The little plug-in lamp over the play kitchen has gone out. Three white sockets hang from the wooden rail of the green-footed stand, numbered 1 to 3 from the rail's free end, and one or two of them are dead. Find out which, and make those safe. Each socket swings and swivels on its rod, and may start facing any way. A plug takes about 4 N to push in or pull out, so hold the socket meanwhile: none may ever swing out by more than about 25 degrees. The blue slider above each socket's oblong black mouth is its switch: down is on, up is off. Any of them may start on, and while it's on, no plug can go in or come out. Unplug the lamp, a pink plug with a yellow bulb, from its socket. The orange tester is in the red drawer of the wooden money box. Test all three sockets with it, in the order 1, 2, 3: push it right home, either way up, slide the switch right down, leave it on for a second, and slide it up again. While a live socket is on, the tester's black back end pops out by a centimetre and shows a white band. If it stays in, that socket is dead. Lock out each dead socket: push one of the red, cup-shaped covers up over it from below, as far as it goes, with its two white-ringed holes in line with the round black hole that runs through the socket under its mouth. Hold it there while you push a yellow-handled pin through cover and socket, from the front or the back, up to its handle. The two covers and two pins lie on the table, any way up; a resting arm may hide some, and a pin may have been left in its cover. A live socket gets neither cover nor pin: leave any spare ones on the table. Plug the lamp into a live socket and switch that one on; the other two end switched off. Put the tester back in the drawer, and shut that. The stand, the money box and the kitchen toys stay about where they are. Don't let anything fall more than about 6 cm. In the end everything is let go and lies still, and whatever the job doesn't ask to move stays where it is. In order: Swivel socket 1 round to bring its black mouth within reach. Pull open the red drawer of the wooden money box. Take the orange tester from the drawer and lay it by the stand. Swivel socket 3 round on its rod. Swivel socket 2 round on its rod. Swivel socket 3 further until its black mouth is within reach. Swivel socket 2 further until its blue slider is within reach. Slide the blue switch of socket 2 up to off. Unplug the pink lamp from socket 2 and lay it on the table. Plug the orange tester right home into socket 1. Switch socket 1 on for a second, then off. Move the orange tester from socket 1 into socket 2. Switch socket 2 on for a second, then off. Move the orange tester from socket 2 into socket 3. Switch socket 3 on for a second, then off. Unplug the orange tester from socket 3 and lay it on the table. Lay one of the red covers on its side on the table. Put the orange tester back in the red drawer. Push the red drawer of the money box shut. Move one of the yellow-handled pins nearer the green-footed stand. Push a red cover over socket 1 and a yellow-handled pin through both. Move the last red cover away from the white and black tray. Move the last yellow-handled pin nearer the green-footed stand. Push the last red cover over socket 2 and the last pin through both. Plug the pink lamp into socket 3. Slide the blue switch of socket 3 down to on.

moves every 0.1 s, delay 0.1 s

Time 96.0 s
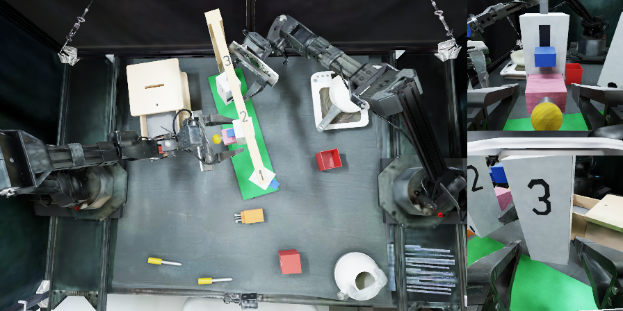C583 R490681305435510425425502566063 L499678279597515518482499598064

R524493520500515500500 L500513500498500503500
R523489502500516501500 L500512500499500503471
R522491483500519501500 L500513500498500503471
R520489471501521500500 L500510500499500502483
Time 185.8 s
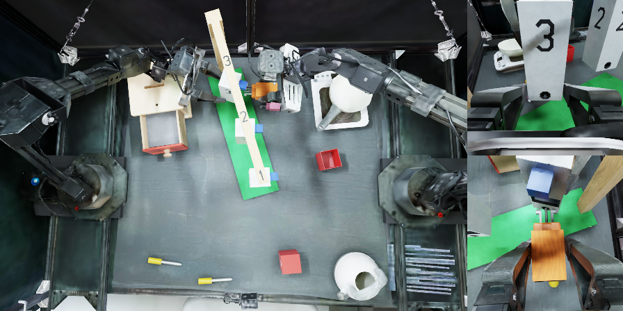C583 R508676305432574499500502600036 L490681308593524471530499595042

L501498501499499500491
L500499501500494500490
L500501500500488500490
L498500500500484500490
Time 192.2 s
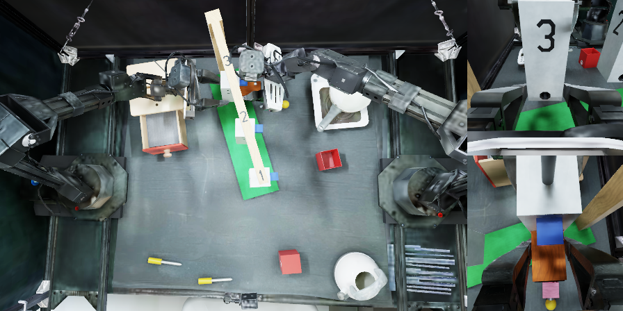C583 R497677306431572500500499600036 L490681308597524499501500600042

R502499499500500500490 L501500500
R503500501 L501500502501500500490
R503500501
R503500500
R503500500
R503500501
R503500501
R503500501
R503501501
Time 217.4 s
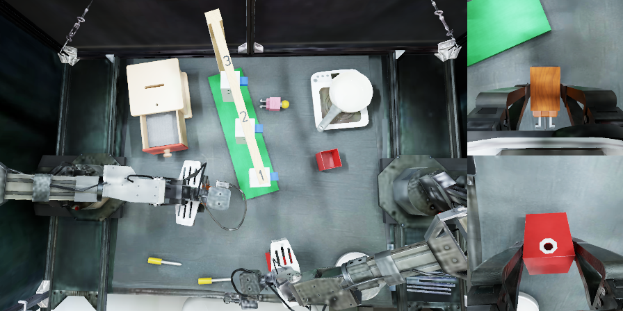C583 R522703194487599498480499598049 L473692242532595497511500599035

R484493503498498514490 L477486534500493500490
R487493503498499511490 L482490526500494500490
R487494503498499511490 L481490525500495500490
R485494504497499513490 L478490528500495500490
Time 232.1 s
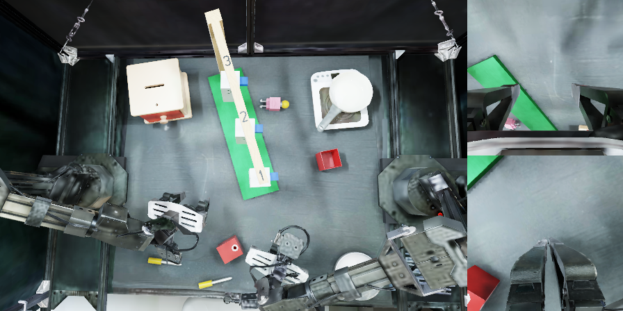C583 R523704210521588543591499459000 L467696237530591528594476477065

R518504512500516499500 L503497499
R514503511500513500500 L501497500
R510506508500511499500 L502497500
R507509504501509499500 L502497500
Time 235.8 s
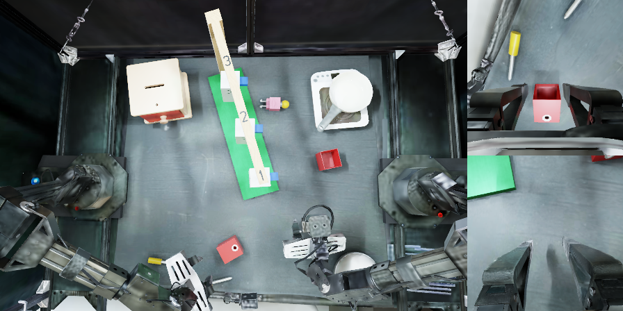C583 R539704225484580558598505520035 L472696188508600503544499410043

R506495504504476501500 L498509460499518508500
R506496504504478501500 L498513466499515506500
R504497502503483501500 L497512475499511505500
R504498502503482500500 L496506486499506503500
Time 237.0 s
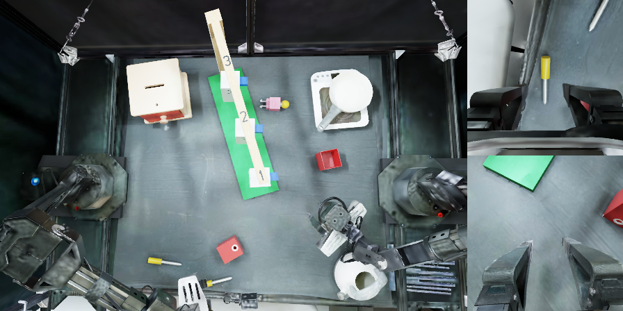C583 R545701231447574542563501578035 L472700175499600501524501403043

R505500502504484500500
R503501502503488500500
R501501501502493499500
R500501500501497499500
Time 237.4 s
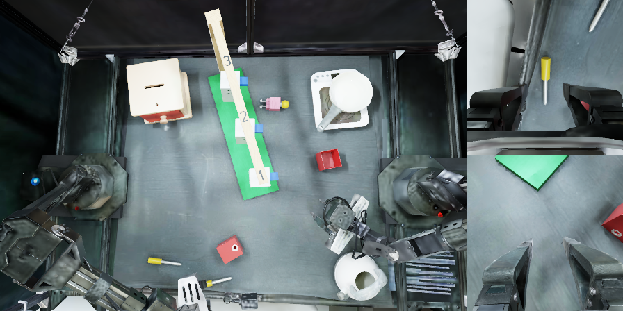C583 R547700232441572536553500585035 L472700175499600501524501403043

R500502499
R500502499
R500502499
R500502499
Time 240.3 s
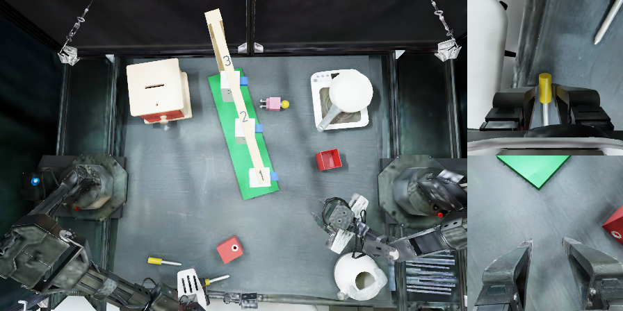C583 R547700232441573536551499586035 L468711176498600503524503403014

L506482495
L506488495
L506489495
L506490495
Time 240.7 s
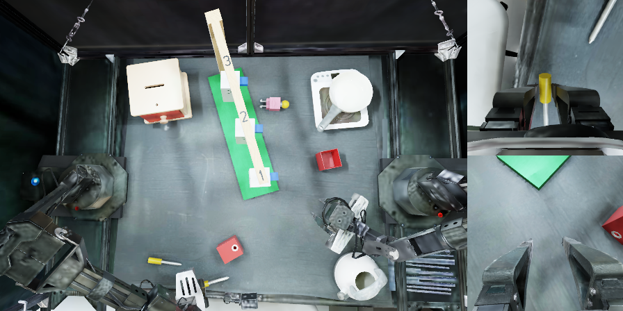C583 R547700232441573536551499586035 L468708176498600503524503403014

L506490495
L505492496
L503495498
L501498499
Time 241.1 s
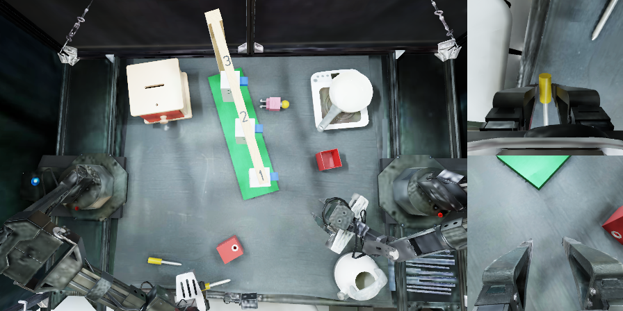C583 R547700232441573536551499586035 L469706175500600501524501403014

hold
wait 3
L511497504501492501490
L521494507500484500490
L527501511501479501490
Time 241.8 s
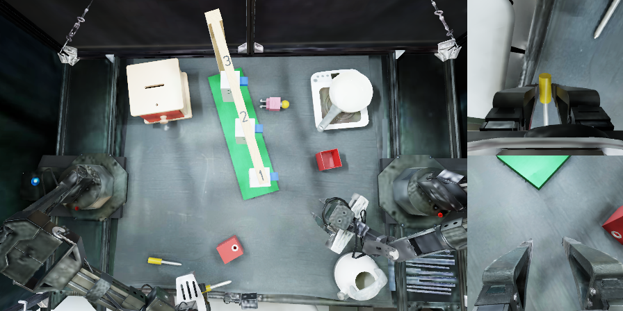C583 R547700232441573536551499586035 L471704175501600500529500404014

L529509514501477502490
L528512513501478502490
L527512512501478501490
L525512511501478501490
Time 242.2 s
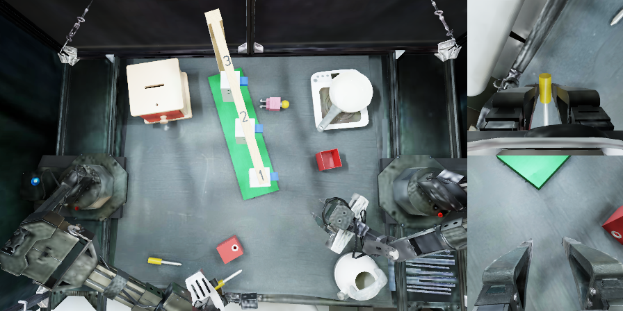C583 R547701232441573536551499586035 L481704178500600500554500416014

L524512511501478501490
L523512512501478501490
L523510514501478501490
L523510515501478501490
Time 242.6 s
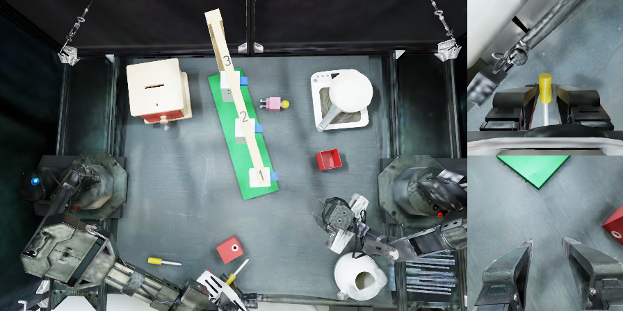C583 R547701232441573536551499586035 L489706181500600500575500433014

L522509515501478501490
L521509516501478501490
L520508516500478501490
L519507517500478501490
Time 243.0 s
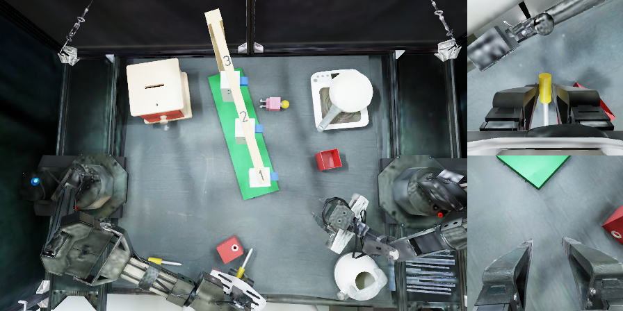C583 R547701232441573536551499586035 L497708185500600501591500459014

L518506517500478501490
L517506517501478501490
L516504517501478501490
L515504518501478501490
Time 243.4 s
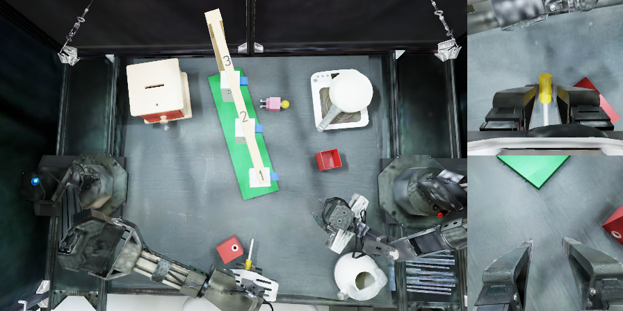C583 R547701232441573536551499586035 L501708189499600501598501482014

L515503519500478500490
L515503520500478500490
L514503520501478501490
L513503521501478501490
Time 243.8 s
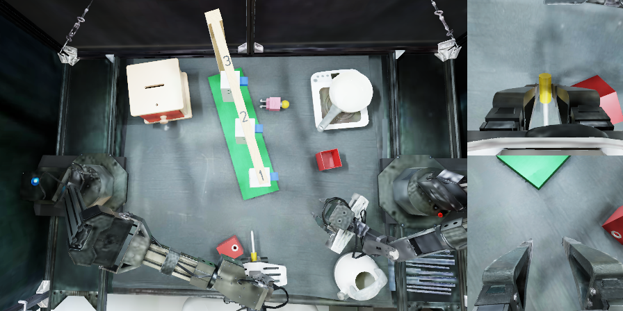C583 R547701232441573536551499586035 L506707195500600501599500510014

L513502519500478500490
L513503520500478500490
L513504520500478501490
L512505520500478501490
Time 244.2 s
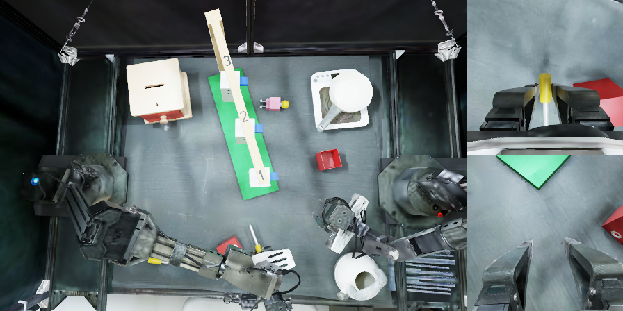C583 R547701232441573536551499586035 L510707201499600501593500537014

L512506519501478501490
L508506514501486500490
L505510510501489500490
L504513506500490500490
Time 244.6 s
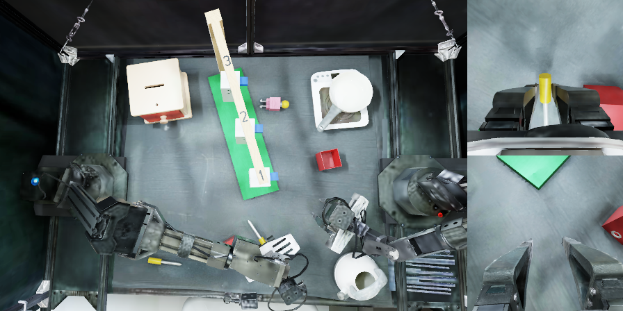C583 R547701232441573536551499586035 L513707205499600501582500558014

L503515506500490501490
L503513507500492500490
L503513506501495500490
L502513505
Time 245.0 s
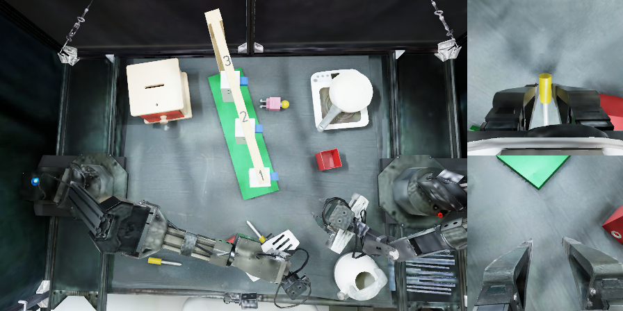C583 R547701232441573536551499586035 L514710206499600500576500565014

L500515505
L500513505
L499512505
L499509505
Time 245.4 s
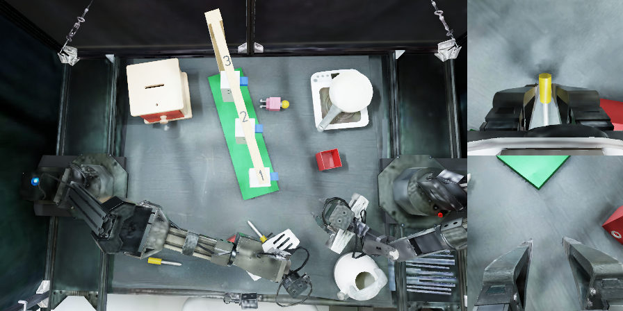C583 R547701232441573536551499586035 L515712206500600500576500565014

L498508505
L498507505
L498508505
L499506504
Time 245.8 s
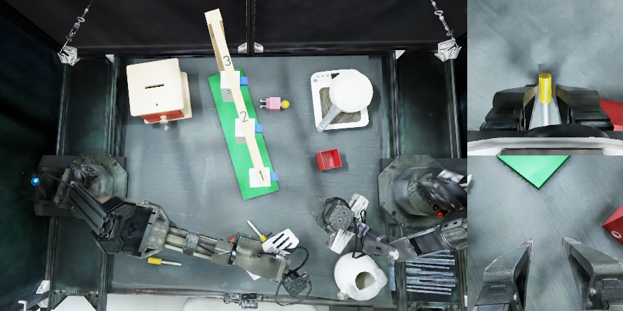C583 R547701232441573536551499586035 L514713206499600501576500565014

L500504503
L500502502
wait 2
L500501501500500500523
L500501500500500500523
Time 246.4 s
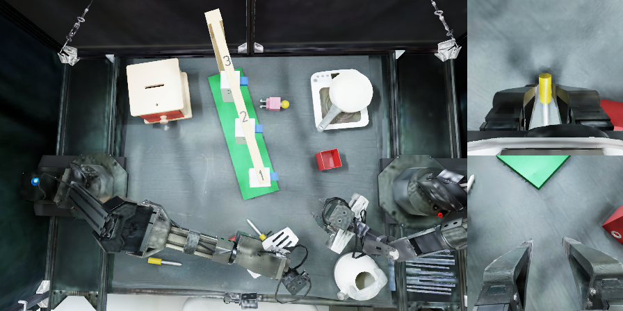C583 R547701232441573536551499586035 L514714207499600501575500566016

L500500500500500500518
hold
hold
hold
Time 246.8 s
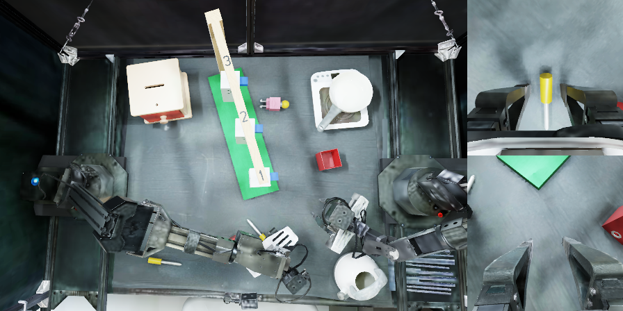C583 R547701232441573536551499586035 L514715207499600501575500566036

hold
L500488500502508500500
L500476500504516500500
L499469498505521498529
L500464495505522496529
L496463492505522496517
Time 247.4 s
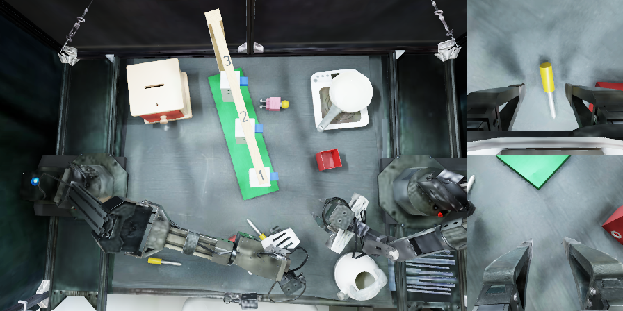C583 R547701232441573536551499586035 L513709209498600508587498550063

L490468491505523497500
L487472492505523497500
L485474493505523497500
L484478492505523497500
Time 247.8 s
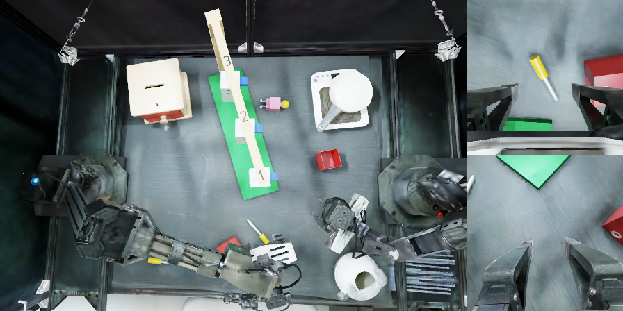C583 R547701232441573536551499586035 L510703208502599514596495528065

L484480493505523497500
R490499488500501500500 L485483492505520497500
R480498477500503500500 L487485492504517497500
R473497467500503500500 L488488493503516498500
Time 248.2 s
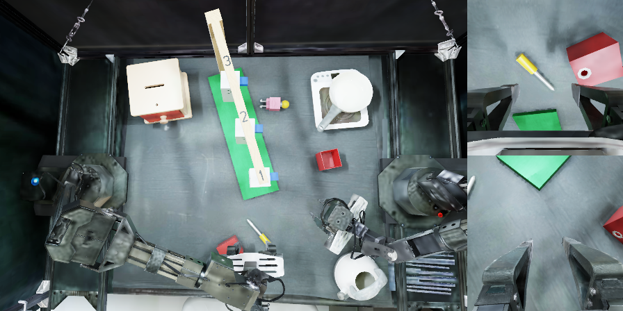C583 R544701230443573538553498585035 L504698207507598519600492500065

R481496475 L493490494502511498500
R483496474500503501500 L493490495502511498500
R480497469500506501500 L491491494503513498500
R476496462499507501500 L489490492503515498500
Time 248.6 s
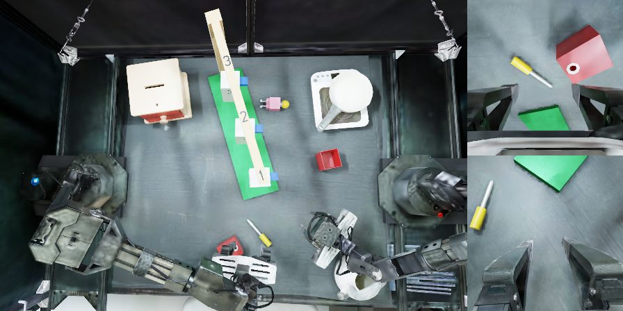C583 R538700222444573540556497583035 L501697206510597521599492489065

R484497473499505501500 L492491493502511498500
R484496473499506501500 L492491493502511498500
R481497468499508501500 L491492494502513498500
R478496461499509501500 L489492493503515498500
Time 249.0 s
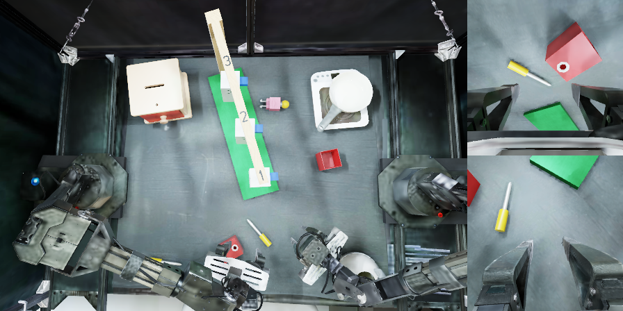C583 R531701212449572546564497576035 L498696205514596523596492473065

R485496472499506501500 L492493493502511499500
R482502476499507501500 L491493493503513499500
R475507477499510501500 L489493493504516499500
R476507479499509501500 L490493492503515498500
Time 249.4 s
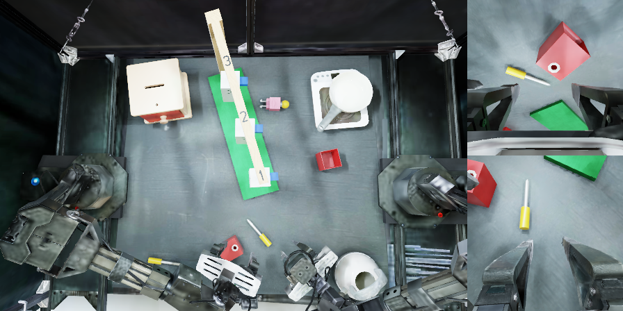C583 R525703203454572551571496570035 L495695204518595525591493459065

R485501487499506502500 L487493491504517498500
R493497494499503502500 L485494492505520498500
R496494497498502502500 L483493491505523498500
R496494497 L482495491505523498500
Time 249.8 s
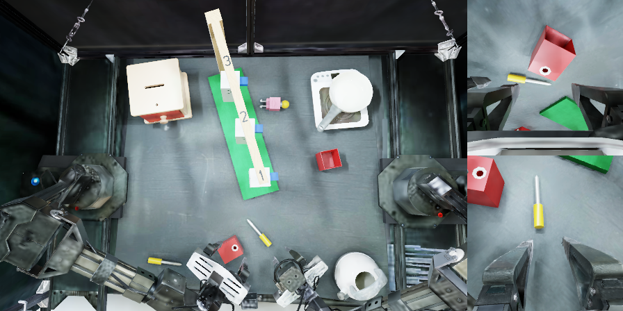C583 R522705200456572554575496567035 L490693202525594525580495440065

R496494497 L484496492505522498500
R496494497 L486498492505519499500
R498495498 L488499493504516499500
R498496499 L493502495504513499500
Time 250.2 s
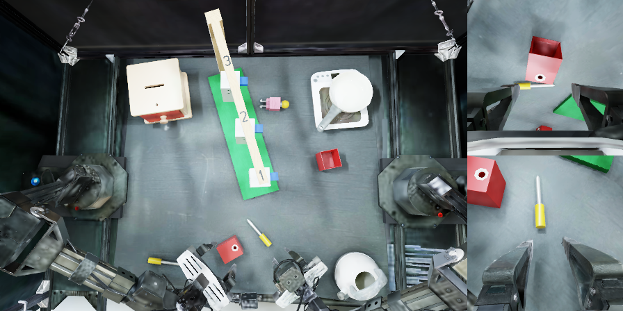C583 R521704200456572553575497566035 L486693201531592524566498425065

R498496499 L497504497503511499500
R499496500 L498507498503510500500
R499497499 L498506497502510500500
R500498500 L499506498502509499500
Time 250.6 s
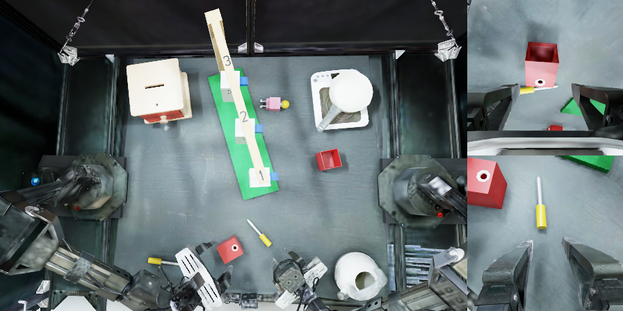C583 R521704200456572553575498566035 L484695201534591523556500417065

L499503498502506499500
L499501497501504500500
L498500497
L498500497
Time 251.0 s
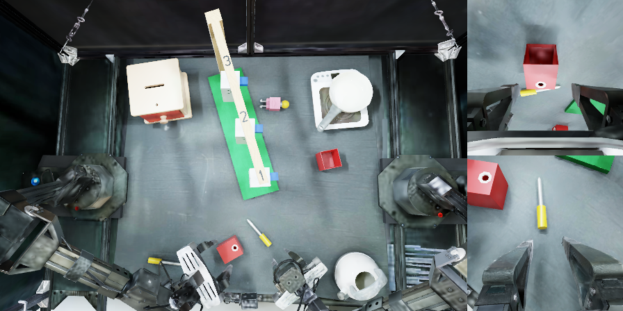C583 R521703200455572553575498566035 L485696201536591523552501415065

L498500497
L499499497
L499499497
L499500498
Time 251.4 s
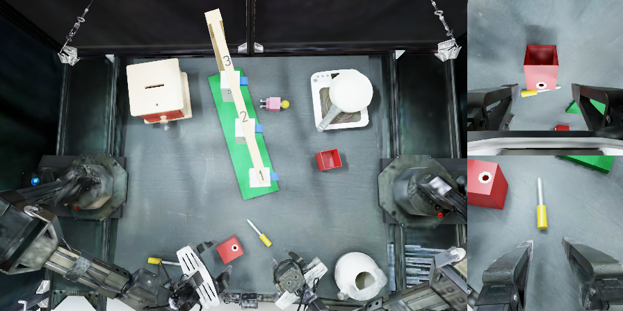C583 R521703200455572553575498566035 L484696200536591522551501414065

hold
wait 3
R489508507500499500500 L504511500
R478515513 L507523500
R480516514501499499500 L506524502
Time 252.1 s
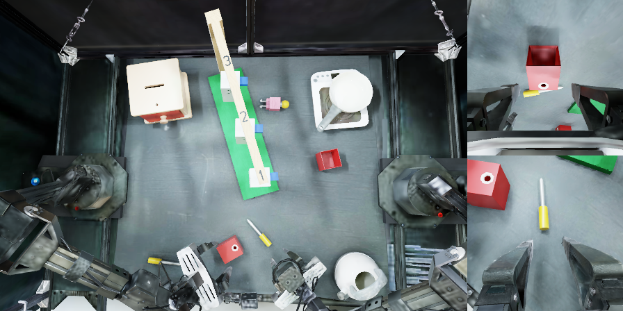C583 R518705201454572552575500567035 L485698199537591521549500413065

R481518516 L506525504
R480519516 L507527507
R485520511 L507531509501497501500
R490519507 L508531509501497501500
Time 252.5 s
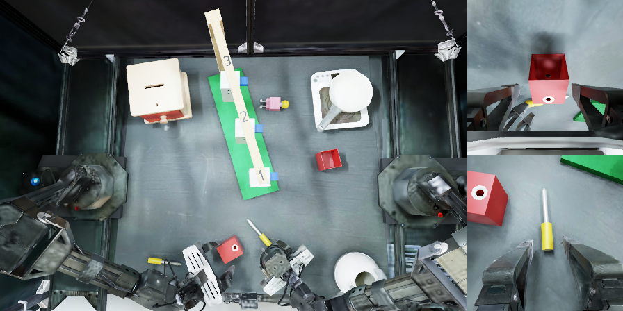C583 R512710207455572552575498567035 L487706199537590521549500413065

R495512501 L505521508
R498507498 L503512506
R498505499500499500465 L502507505
R499504498500499500465 L501506506
